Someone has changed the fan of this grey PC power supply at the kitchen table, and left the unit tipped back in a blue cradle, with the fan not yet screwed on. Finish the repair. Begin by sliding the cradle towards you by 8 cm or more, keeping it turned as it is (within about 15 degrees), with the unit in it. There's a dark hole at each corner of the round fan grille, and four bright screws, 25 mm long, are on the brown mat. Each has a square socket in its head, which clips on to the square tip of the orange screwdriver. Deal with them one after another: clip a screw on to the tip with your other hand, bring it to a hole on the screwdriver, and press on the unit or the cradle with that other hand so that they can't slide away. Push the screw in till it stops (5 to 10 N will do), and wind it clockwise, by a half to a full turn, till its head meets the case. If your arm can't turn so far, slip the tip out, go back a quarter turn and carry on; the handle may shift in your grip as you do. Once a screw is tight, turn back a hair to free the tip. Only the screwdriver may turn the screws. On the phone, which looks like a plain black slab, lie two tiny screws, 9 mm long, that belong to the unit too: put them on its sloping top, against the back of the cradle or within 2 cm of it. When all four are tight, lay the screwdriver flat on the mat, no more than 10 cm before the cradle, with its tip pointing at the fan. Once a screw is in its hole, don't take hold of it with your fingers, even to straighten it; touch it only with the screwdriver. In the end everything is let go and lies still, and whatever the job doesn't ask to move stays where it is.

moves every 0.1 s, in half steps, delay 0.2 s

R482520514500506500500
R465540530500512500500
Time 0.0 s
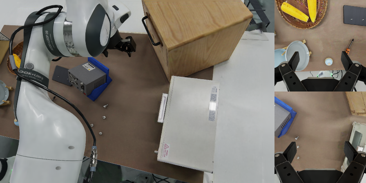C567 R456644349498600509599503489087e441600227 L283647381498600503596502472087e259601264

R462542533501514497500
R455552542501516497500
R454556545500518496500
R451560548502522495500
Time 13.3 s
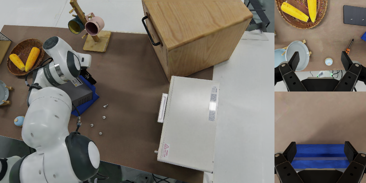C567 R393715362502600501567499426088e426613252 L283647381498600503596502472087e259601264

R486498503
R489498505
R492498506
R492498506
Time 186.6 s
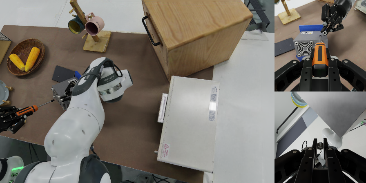C567 R372684325402510481520569431014e437606242 L350666308560557557567503426025e248608205

R485492506477496501490
R485490500483496501490
R484488493486498502490
R487488495487498501490
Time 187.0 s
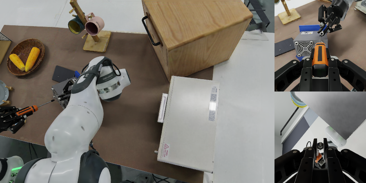C567 R370683325402508480520564426014e436607243 L350666308560557557567503426025e248608205

R491490495489498500490
R498492494489498500490
R500494496491498499490
R501494497491498499490
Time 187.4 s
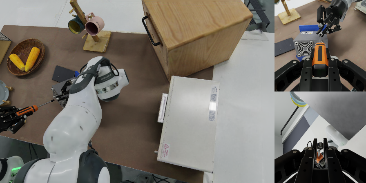C567 R368683325402507480520564426014e436607243 L350666308560557557567503426025e248608205

R501494497491498499490
R501494497491498499490
R501494497494498500490
hold
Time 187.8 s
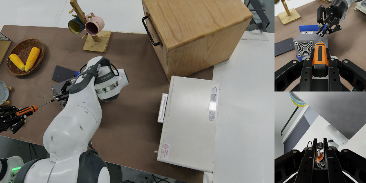C567 R368682325402507479520562424014e436607243 L350666308560557557567503426025e248608205

hold
hold
hold
hold
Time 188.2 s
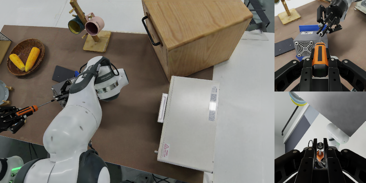C567 R368682325403506479521560423014e436607243 L350666308560557557567503426025e248608205

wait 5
R499502498
R497500497
R494498496
R493498494
R493498494
R496498495
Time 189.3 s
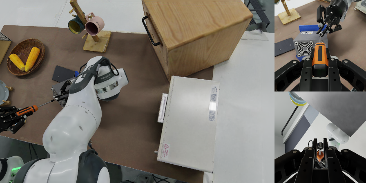C567 R368682324403506478521560423014e435607243 L350666308560557557567503426025e248608205

R498498496
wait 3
R498496496
R496494495
R494494492
R492494490
R493496492
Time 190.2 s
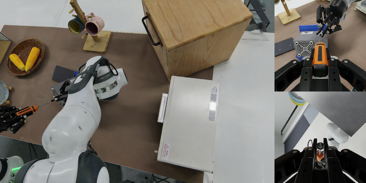C567 R367681324403506478521561423014e435607243 L350666308560557557567503426025e248608205

R495498493
R496498495
R496498495
R496498495
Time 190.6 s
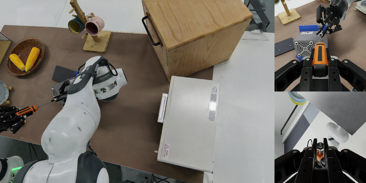C567 R367681323403506477521561423014e435607242 L350665307560557556567503426025e248608205

R497498497
R493496494
R491492493
R487490490
R484488487
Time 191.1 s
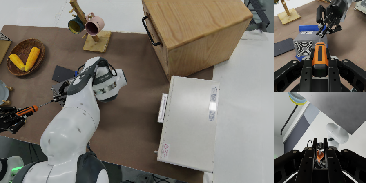C567 R367681323403507478521561423014e435606242 L350665307560557556567503426025e248608205

R484488487
R484488487
R486490486 L502502504
R486490486 L502502504
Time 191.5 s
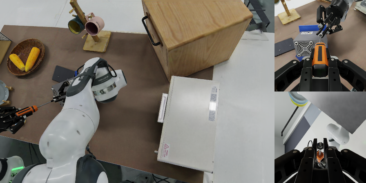C567 R367680323402507480521561423014e435605240 L350665307560557556567503426025e248608205

R487490488 L502504504
R487490488 L502504506
R487490488 L502504506
R487490488 L502504506
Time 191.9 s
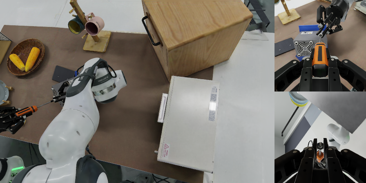C567 R366680323402507480520560423014e435605240 L350665307560557556567503426025e248608205

R487490488 L502502506
R487490488 L504502505
R487490488 L504502505
R487490488 L504502505
R487490488 L504502505
R487490488 L504502505
R489490489 L504502505511508511490
R490492491 L504502505521518519490
R493492492 L504502505531524528490
R496492495 L506502504534528531490
R498492496 L509502505537528532490
R499492498 L509502507537528532490
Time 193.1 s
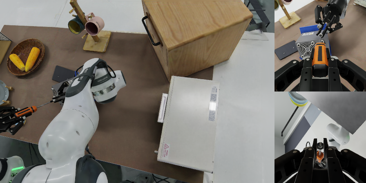C567 R365681322402507479521560423014e435605240 L349665307559557557558519421025e247608205

R502492499 L512502508538530534490
R504492500 L512502508538530534490
R508494503 L514500507538530534490
R510494503 L513500505538530534490
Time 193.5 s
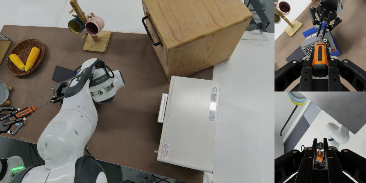C567 R364680321403507478521560423014e435605240 L349665307558556559542541419025e246608205

R508496499 L513502505538532534490
R506496498 L511502506539532536490
R506496498 L511502506528524525490e512500497
R504496498 L511502506518516517490e516500496
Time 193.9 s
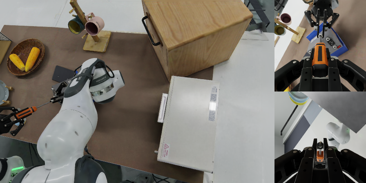C567 R364679322403507479521561423014e435605240 L349665307558555560522561424025e246608205

R504496498 L510502504510508509490
R498496496 L506502504506504504490
R496498495 L505504502
R496498495 L503504501
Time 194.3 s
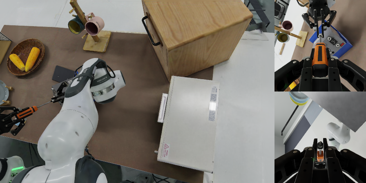C567 R365679322402506479520561423013e435605240 L350665307558555560514567427025e247608205

R496498495 L503504501
R496498495 L503504501
R496498495 L503504501
R496498495 L503504501
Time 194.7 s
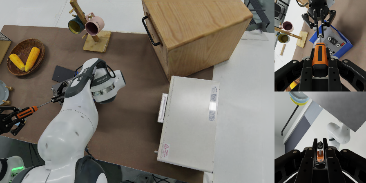C567 R365679322402506479520561423013e435605240 L350665307558554560513567427025e247609205

R496498495 L503504501
R496498495 L503504503
R496498495 L503504503
R497498497 L503504503
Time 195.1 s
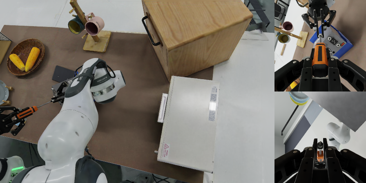C567 R365679322402506479520561423013e435605240 L350665307558554561512568428025e247609204

R497498497 L503504503
R497498497 L504504505
R497498497500500500519 L504504505
R497498497500500500519 L504504505
R498498496500500500519 L504504505
R502506506501502497509 L503502503
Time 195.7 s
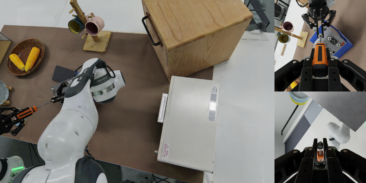C567 R364678321403505478521560423022e435605240 L350665307558554561512568428025e247609204

R512512514502506495500 L503496501
R516516517500506496500 L502490499
R515516515500506496500 L502488499
R512512513 L501488497
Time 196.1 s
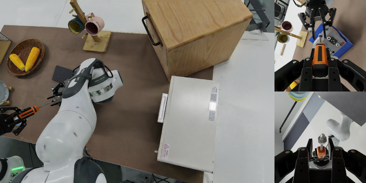C567 R363677320403505477521560423032e435605239 L350667308558555561512568428025e247608205

R506510508 L499490498
R502506504 L499492498
R498504501 L497494499
L497496497
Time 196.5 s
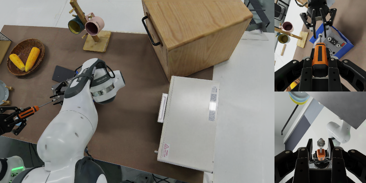C567 R365679321402506479521560423032e435605239 L351666308558554561512568428025e247608205

L495498498
R518496506 L495500498
R538492513 L495500498
R553500524502502488500 L485492485489492494490
R563506532502502478500 L474482474482486488490
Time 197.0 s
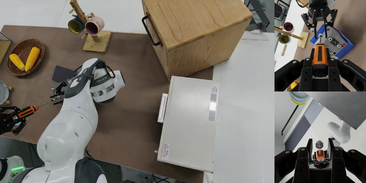C567 R366679322402507480520560423032e436605239 L351665308558554561513568428025e247609204

R556518542503504464468 L469462472475480480490
R547526550501506456468 L469446472473476476490
R532528552502506452469 L476436479472476475490
R521528552504506451486 L484434487473476476490
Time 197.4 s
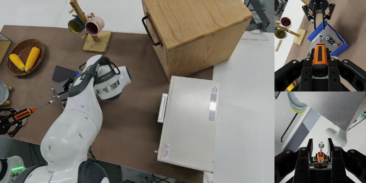C567 R375683328404521483526557422014e437605239 L347662304558557559523558422025e247611201

R512530556504508451500 L491454495461464464490
R505532559503508449500 L497476499450452451490
R504534561501510450500 L498496501440442443490
R502536564502510452500 L498504501434438439490
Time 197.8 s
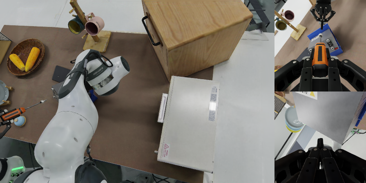C567 R379688336411544489535551421000e436604237 L345653303558556559546537420025e248613198

R504536561504512451500 L491530499444450447490
R504538561504512451500 L485552500455462460490
R498544553501510456500 L477578503462470466490e491510489
R493548546500508463500 L473592507465474467490e481508491
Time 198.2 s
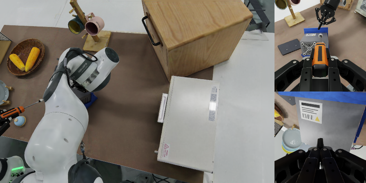C567 R381694345425566496541543419000e433604237 L344655303558557558572499430025e248613198

R485556526499504477500 L467598516469472467490
R479564511499500487500 L461602520472472468490
R482554503497498493500 L462604518473474470490
R488544498 L469604508473476470490e416490539
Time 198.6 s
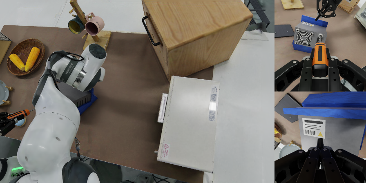C567 R380699349434576500543538418000e431605238 L341667304560559555578473444025e245613198

R492526497 L481580501481484480490e431492533
R492518497 L485570500484488487490
R491516495 L487562501487490490490
R489518494 L491558504487490490490
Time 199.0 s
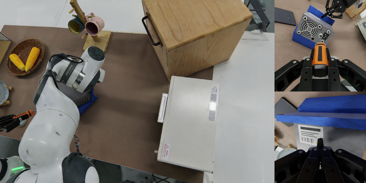C567 R379703349436576499544536418000e430606240 L336678305562557554579455457025e236612202

R488520492 L490562502487490490490
R489518494 L494554500491494493490
R489518494 L498552501492496497490
R489516494 L503548501493498499490e436494576
